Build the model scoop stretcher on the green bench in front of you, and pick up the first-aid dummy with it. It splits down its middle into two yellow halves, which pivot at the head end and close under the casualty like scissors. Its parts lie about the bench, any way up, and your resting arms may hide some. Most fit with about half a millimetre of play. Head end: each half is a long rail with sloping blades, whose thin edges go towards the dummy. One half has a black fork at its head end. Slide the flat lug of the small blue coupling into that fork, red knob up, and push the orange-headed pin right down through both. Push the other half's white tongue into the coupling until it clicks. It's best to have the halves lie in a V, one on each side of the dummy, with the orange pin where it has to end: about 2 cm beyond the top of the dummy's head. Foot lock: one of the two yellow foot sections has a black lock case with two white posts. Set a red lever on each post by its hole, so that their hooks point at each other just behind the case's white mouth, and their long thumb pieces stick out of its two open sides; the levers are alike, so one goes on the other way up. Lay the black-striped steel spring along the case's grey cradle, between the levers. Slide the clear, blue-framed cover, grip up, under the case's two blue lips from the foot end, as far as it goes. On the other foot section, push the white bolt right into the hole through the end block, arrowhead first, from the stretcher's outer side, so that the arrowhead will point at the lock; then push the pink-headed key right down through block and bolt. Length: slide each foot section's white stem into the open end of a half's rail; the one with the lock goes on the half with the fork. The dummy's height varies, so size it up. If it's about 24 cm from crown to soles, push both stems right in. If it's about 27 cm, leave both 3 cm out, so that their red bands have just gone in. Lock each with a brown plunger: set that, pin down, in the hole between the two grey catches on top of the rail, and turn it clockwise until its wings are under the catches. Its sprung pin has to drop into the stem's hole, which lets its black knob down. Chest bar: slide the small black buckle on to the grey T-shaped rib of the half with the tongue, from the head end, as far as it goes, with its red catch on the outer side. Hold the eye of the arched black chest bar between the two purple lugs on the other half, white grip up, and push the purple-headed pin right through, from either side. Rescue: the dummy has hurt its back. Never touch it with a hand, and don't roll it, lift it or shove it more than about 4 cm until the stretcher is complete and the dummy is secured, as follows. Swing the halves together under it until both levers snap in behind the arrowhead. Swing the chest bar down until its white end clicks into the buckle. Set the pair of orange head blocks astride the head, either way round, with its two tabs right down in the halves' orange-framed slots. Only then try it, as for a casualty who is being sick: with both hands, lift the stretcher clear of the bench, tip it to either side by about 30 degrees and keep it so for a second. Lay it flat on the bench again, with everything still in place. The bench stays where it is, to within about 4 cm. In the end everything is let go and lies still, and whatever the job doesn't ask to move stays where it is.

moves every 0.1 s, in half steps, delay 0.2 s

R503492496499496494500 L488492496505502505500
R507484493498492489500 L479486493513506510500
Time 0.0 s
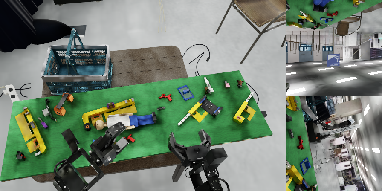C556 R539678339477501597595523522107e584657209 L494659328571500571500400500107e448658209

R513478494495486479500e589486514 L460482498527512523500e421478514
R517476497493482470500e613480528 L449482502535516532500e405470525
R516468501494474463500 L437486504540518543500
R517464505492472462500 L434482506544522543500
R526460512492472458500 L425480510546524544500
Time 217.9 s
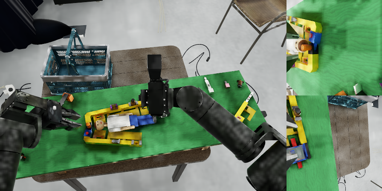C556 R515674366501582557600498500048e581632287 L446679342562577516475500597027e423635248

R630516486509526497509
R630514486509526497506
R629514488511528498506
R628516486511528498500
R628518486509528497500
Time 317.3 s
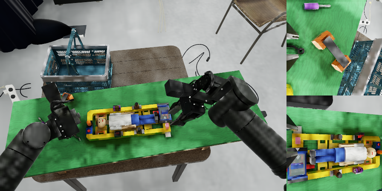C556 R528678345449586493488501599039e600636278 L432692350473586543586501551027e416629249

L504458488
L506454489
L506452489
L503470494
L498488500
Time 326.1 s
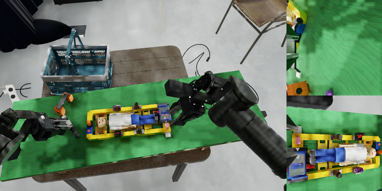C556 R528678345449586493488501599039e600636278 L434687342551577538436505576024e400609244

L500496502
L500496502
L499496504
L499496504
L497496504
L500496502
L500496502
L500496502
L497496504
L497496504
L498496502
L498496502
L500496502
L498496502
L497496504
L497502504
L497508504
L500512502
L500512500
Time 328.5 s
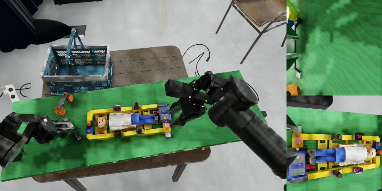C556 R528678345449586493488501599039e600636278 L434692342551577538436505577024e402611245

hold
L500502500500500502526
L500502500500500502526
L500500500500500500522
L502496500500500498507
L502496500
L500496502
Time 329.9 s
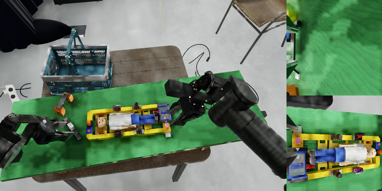C556 R528678345449586493488501599039e600636278 L433691340551577537436506577048e401610244

L483446495
L490464500
L495482505
L499492504
L500492502
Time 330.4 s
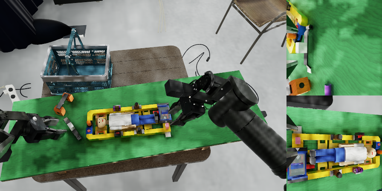C556 R528678345449586493488501599039e600636278 L430682339551577537436505577048e397606240

L500492502
L500494502
L499494504
L499494504
L499494504
L497494504
L499494504
L500494502
L500494502
L518480501503502492500
L536468500502502486500
L571454499504504472500
L595446499504506460500
L610434497506508452500
L614424496508508451500
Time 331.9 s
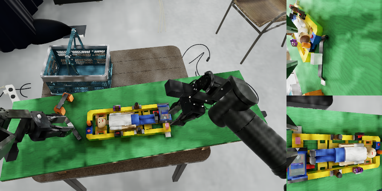C556 R528678345449586493488501599039e600636278 L441675339563568538439513578048e397606239

L612412496510508449500
L604406496509508447500
L594396497511510445505
L585388497511510445505
L571378499511510443505
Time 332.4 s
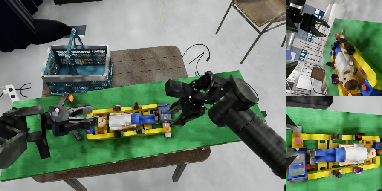C556 R528678345449586493488501599039e600636278 L468654338589530536455532584049e399611239

L561372502512512439500
L540368504512512437500
L525368508510512435500
L500372512508510435500
L486376514508510435500
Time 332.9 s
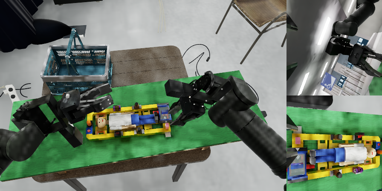C556 R528678345449586493488501599039e600636278 L483621338593475526485540590054e404618243

L465388519506510434500
L452398521504510434500
L433416526498508435506
L423428526496508435506
L412452529494508434505
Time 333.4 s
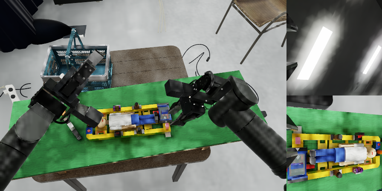C556 R528678345449586493488501599039e600636278 L475592342565426517517536592055e415625251

L406468530492508434500
L402492529486506435500
L401506527484506435500
L403530525480504436500
L405544525478504438500
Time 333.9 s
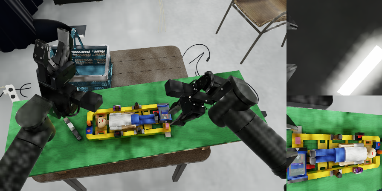C556 R528678345449586493488501599039e600636278 L451583349513403522542525587060e424631254

L412564520473504439500
L418574517471502439500
L431590511467502440500
L440600507467502442500
L451610500464502444500
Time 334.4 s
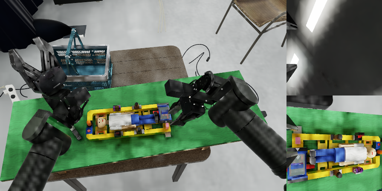C556 R528678345449586493488501599039e600636278 L429598356462418544557517581060e430640248

L460616498462500445500
L475620490462500445500
L486622486460502447500
L501624482460502447500
L508622477460502449500
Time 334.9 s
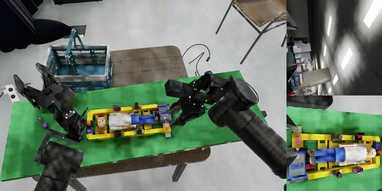C556 R528678345449586493488501599039e600636278 L418627356433465565565513575060e437650236

L525620472458504449500e512512474
L532618467458502449500e507508481
L544608465459504451500
L553606462460504449500
L559592459463506452500
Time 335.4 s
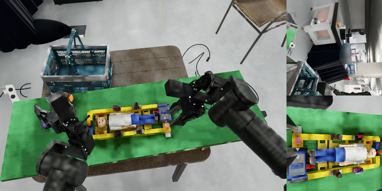C556 R528678345449586493488501599039e600636278 L424659350432525569573509568060e442654229

L559578461468506456500e510502500
L541554474478502470500e489498502
L518536487484502483500
L509514497493502493500
hold
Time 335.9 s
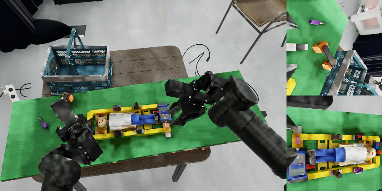C556 R528678345449586493488501599039e600636278 L438680341452565559577500563060e447656228

L496498501
L498498502
L498496502
L498496502
L498496502
L498496502
L498496502
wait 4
L495520503500500500480
L493540507500500500480
L488550510498500500485
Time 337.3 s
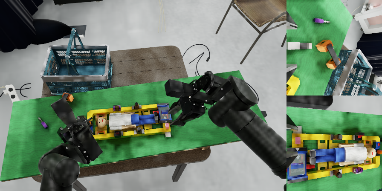C556 R528678345449586493488501599039e600636278 L438682341453567558578500563058e447656229

L486546514e468490509
L483532516e464486512
L482520513
L494510509500502502460
L497504504500500500460
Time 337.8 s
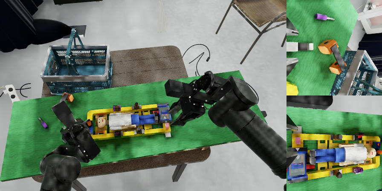C556 R528678345449586493488501599039e600636278 L435691345454568557577499563040e443654230

L500502500500500500472
L500502500500500500485
L500502500500500500485
L500502500500500500485
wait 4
L502480498500502500490
L505458497500504500490
L507446497502520500490
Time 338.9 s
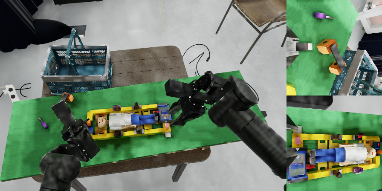C556 R528678345449586493488501599039e600636278 L435692345454568557578500563016e441654231

L511448498502536500490e435480486
L514454490502548502490e414470478
L523460485501558504490
L529468480501562504490
L532476479499564504490
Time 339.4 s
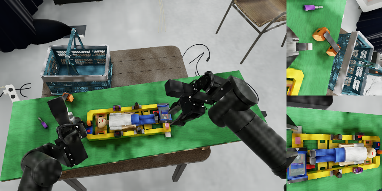C556 R528678345449586493488501599039e600636278 L440681344474568569593498537016e429649228

L536482477499564504490
L536482477501562504490
L539488474501564504490
L541492474501564504490
L541494474499564504490
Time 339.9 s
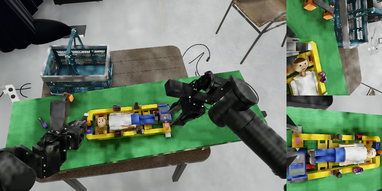C556 R528678345449586493488501599039e600636278 L451676338516567572598498480016e410636224

L545496475500564502490
L540498478502562502490
L540502476502562502490
L540504476502562502490
L540506478500562502490
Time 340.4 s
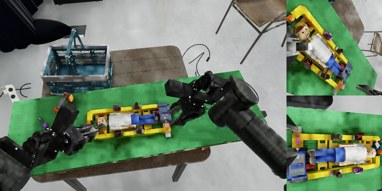C556 R528678345449586493488501599039e600636278 L463675331554567551570499428016e401624227

L540508480500564502490
L543510485502564500490
L539518486502562500490
L537524486500560500490
L528530492500550500490
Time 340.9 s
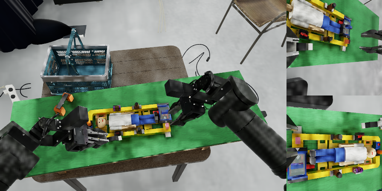C556 R528678345449586493488501599039e600636278 L473678324573567513518500402016e404623237

L521534497502542500490
L512538498500524500490
L510540502500508500490
L506524501
L504510499
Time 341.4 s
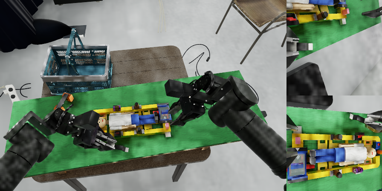C556 R528678345449586493488501599039e600636278 L477686322573568487483500401016e414627249

hold
hold
L504500499
L504500499
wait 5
L500506500
L500512500
L498516500
L498514500
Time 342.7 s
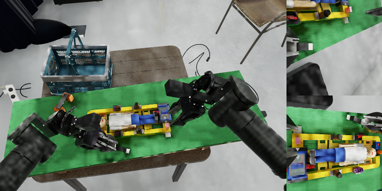C556 R528678345449586493488501599039e600636278 L478689322572568487483500402016e416628250

L498512500
L500508500
hold
hold
hold
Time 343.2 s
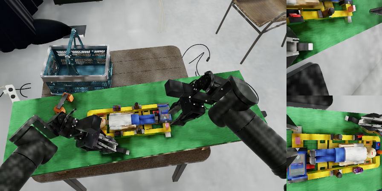C556 R528678345449586493488501599039e600636278 L478692322572568487483500402016e417629250

hold
L500500500500500500525
L500500500500500500525
L500500500500500500521
L500500500500500500506
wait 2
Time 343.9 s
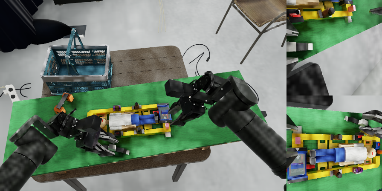C556 R528678345449586493488501599039e600636278 L478692322572568487483500402039e417628250

hold
L494492501
L488484502
L479470505
L472460508
L474456510
L476454508
L485470506
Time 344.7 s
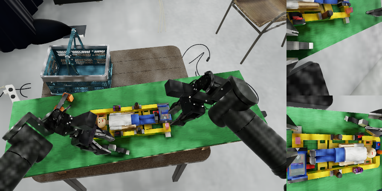C556 R528678345449586493488501599039e600636278 L475687322573568486482499402039e415627250

L491486505
L498496502
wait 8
R491490492499502504500 L488492502505504507500
R482482487501506508500 L475484504508506515500
R463484480500508512509 L453484513516512529509
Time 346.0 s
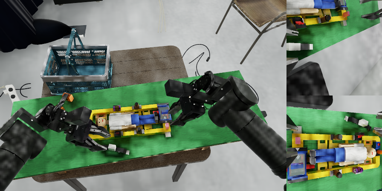C556 R528678345449586493489501599039e600637278 L472682323572568487482500402039e412624249

R450492472500510514509 L438490519522518540509
R433498463499510516512 L419492528527522547512
R426502458499510516508 L406494532528524551508
R418506455499512518510 L397496534528524553511
R416508454501512518507 L395498534528524553508
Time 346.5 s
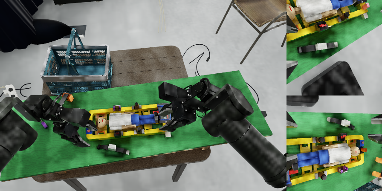C556 R516675339439580499497499600051e596642273 L456679328545589493467509406051e408617250

R415510452499512518507 L393502534528524553507
R415510452499512518500 L393502534528524553500
R420512457499512518500 L400504533528524553500
R427514460499512516500e469522463 L404506531528524553500
R440514468500510514500e480514473 L419510524525522548500
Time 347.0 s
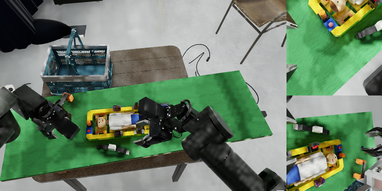C556 R495677329428569507508499600061e585651263 L429680337498599513443510419062e404609250

R448512471498506512500 L432512520521520544500
R457512479499506508500 L457516513516514529500
R468514487499504506500 L474518508509508518500
R483510493e504500503 L488514502503504509500
R497508495e511496508 L498510498
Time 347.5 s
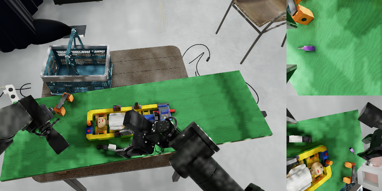C556 R481679323422561513516500599061e578655256 L411681344467588536428501430062e402608248

R504504501 L500506498
L502506498
L502504498
L502504498
L502504498
L502504498
L502504498
L502504500
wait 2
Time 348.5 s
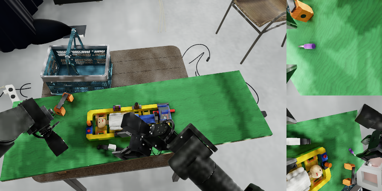C556 R480680322421560513517500599061e578655256 L410682344466587536427500431062e402608248

hold
hold
R496512501500500500464 L500516500500500500471
R491526503500500500464 L498530502500500500471
R484534501498500500474 L495542503498500500479
R480534501498500500492e502494514 L493542505498498500494
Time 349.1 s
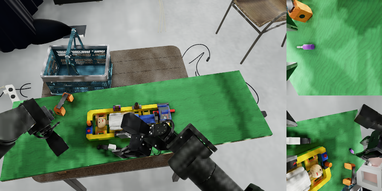C556 R479682323421560514517500599043e578655256 L410684344466587537427500431046e403609248

R480528501e505492521 L493536507
R485524506 L493532507
R484516501 L493522507
R484512499 L493518505
R490506500500500500474e504494515 L497510504500500500467
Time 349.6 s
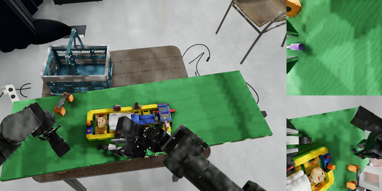C556 R475689324421560513517500599027e578654259 L408693346466587536428500431033e406612251

R496502501500500500474e508494513 L500504500500500500467
R502502502500500500484 L500500498500500500479
R500502500500500500485 L500500498500500500490
R500502500500500500485 L498500500500500500490
L496500499500500500490
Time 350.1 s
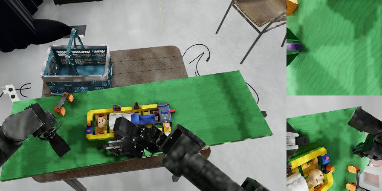C556 R473689324421560513517500599016e577653260 L408694347466587536428500431011e407613252

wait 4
R500482502498504500490
R501464504498510498490
R499448518497526495490
R498444528495538493490e461498504
R496442538493550493490e437494504
R500444553495556491490
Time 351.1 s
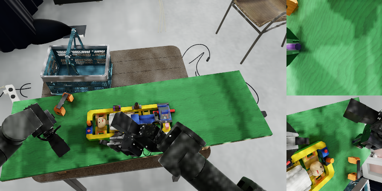C556 R475684326427564522531502595016e574653261 L408694346466587536427500431012e406612251

R497448556493558491490 L504480501500502500490
R504456563492560489490 L506460501500506500490
R512464575490568484490e484440589 L513450508502522502490
R515462581488578484490e485426597 L520448513504538503490
R519468584487586480490e480418598 L532454515504552503490
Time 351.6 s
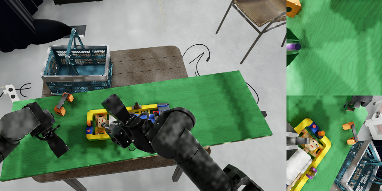C556 R474675337447571547568502573016e563648268 L409690346467587537424499435012e405610251

R527480585483590477490e472406597 L540458516503558505490
R531500572483584477490e470406586 L550464518503562505490
R525512557489568478490e470408572 L556468519503564505490
R513520532498534486490 L558474519501564504490
R503522517501514492490 L561478522501562504490
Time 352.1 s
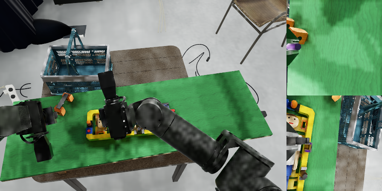C556 R477672351488580558597498522016e558633285 L419681350487585551402498479012e402603251

R499516504500506498490 L565482523503562505490
L566486521503564505490
R498496502e506482513 L568490519503564505490
R498496502e508480515 L568492521503564505490
R499494504 L566496521501564504490
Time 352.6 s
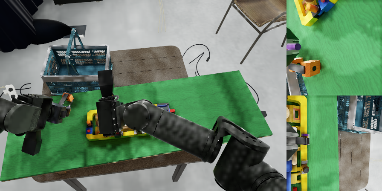C556 R478676354499581559599494510016e556626289 L435678354515585551407494536012e405597256

R498496500 L566498521501564504490
L564502518503564505490
Re504484511 L560506516503564505490
Re504480513 L552516514503562505490
R499496504 L548520514503562505490
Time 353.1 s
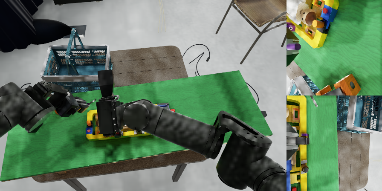C556 R478676354499581559599494510016e557623291 L451678359539584537443491582012e412595264

R496498501 L537532508501554504490
R496498499 L530538505499544504490
R496498499 L518544501500524502490
R496498499e502480511 L514546502500510502490
R496498499e502480511 L507530497
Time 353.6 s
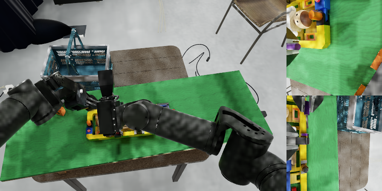C556 R479676355499581559599493510016e558621293 L460683361549585517486488598012e425600273

R501494504 L509512497
L506500499
L504500501
L504500501
L504500501
L506500499
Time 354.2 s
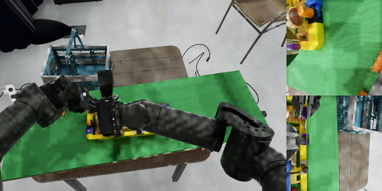C556 R478676355499581559599493510016e558619294 L460688361549586516489488599012e429604274

L506500499
L504500499
L504500499
hold
hold
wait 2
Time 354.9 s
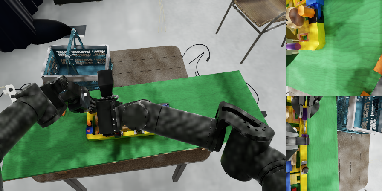C556 R478675354499581559599494511016e558619294 L461688361549586516489488599012e429604274

R500500500496500499490
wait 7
R500502500
R500506500
R500508498
R500510498
